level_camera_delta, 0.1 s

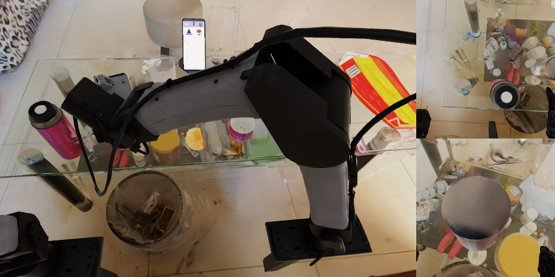R -182 471 381, -26 66 71, 93 -2 36, 94. L -381 248 344, -6 88 47, 99 1 12, 94. Camera 572, 3 83 56, 100 -3 0

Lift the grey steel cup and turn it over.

R496497502502502502500
